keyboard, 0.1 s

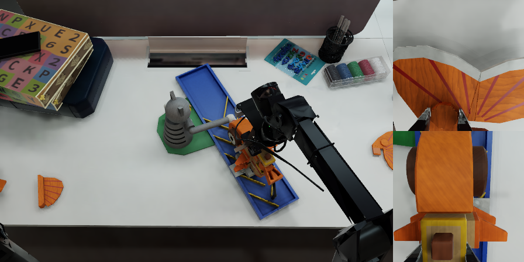R 144 783 376, -13 97 22, 89 2 45, 31. L -608 876 285, -21 98 2, 17 2 99, 22. Camera 938, -2 88 47, 100 2 0

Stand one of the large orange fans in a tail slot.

R> d2 x31 L> x22
